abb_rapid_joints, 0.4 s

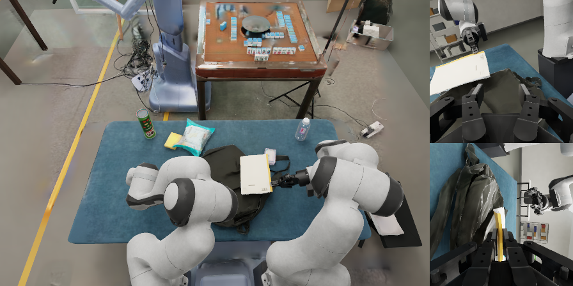R joints -22 21 -9 -135 53 91 65, 377 -251 139, -7 95 -31, 0 31 95, 7. L joints -70 42 79 -149 -85 63 137, 334 86 168, -15 -95 -29, -94 22 -25, 49. Camera -80 41 1226, 54 -1 -84, -3 -100 0
T_ROB_R: MoveAbsJ [-22.2,20.8,-8.8,-134.7,53.1,91.0,64.8], vmax, fine, tool0;
T_ROB_R: g_MoveTo 6.7;
T_ROB_L: MoveAbsJ [-70.3,41.7,79.5,-149.0,-84.6,63.3,137.0], vmax, fine, tool0;
T_ROB_L: g_MoveTo 49.1;

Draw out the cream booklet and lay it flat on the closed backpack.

T_ROB_R: MoveAbsJ [-21.2,18.1,-8.8,-137.4,54.5,92.8,65.2], vmax, fine, tool0;
T_ROB_R: g_MoveTo 0.0;
T_ROB_L: MoveAbsJ [-68.3,39.1,79.1,-148.8,-82.2,63.4,136.7], vmax, fine, tool0;
